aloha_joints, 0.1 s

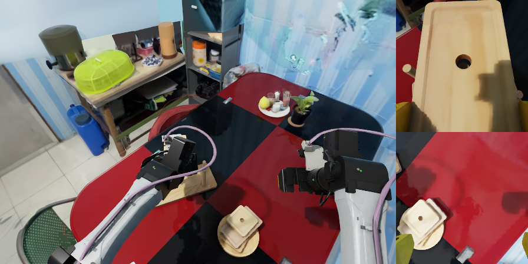R joints -13 77 97 -83 -7 -11, 273 -275 299, 46 2 -89, -1 -100 -2, 94. L joints -28 85 80 -44 -26 -26, 381 110 254, 73 11 -67, 14 -99 -1, 87. Camera -49 4 852, 69 4 -72, 2 -100 -3
[-0.487, 1.479, 1.400, -0.763, -0.454, -0.448, 0.92, -0.230, 1.340, 1.687, -1.455, -0.122, -0.190, 1.00]

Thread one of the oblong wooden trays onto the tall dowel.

[-0.470, 1.419, 1.336, -0.692, -0.410, -0.403, 0.48, -0.230, 1.340, 1.687, -1.455, -0.122, -0.190, 1.00]
